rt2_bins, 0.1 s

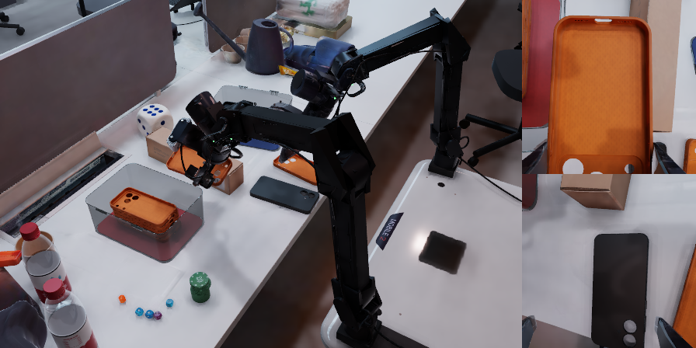R 319 5 126, 34 37 -86, 13 -93 -34, 88. L 443 175 155, 51 -28 -82, 6 -93 35, 74. Camera -120 866 853, 40 -66 -63, -85 -52 0

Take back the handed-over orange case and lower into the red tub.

0 123 130 125 123 126 129 0 131 134 127 133 128 129 77
